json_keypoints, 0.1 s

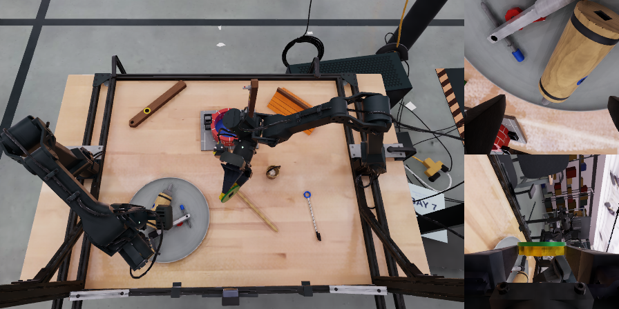R -112 -1 159, -91 38 -19, -12 22 97, 66. L -145 216 91, 41 -27 -87, 9 96 -25, 80. Camera -304 6 933, 36 -2 -93, -2 -100 2
{"right": {"points": [-3.3, -46.3, 182.3, -107.0, -10.3, 117.6, -116.9, 8.4, 200.7]}, "left": {"points": [-194.7, 248.1, 195.9, -140.5, 264.1, 78.9, -149.9, 168.0, 103.9]}}

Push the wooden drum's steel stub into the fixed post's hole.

{"right": {"points": [-3.3, -46.2, 182.4, -109.3, -5.7, 137.4, -114.5, 4.1, 180.8]}, "left": {"points": [-221.8, 248.7, 178.3, -145.5, 271.6, 75.6, -172.5, 175.8, 82.6]}}
